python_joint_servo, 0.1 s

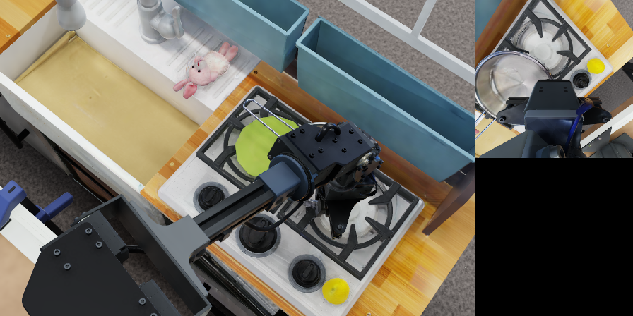R joints -10 9 15 -1 68 35, 309 -65 88, -2 -2 -100, -73 -69 3, 8. Camera 79 -118 753, 29 24 -93, 64 -77 0
arm.servo_j([-0.182, 0.149, 0.259, -0.009, 1.191, 0.604])
arm.gripper.move(0.008)

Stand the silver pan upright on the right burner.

arm.servo_j([-0.291, 0.211, 0.195, 0.005, 1.194, 0.563])
arm.gripper.move(0.000)
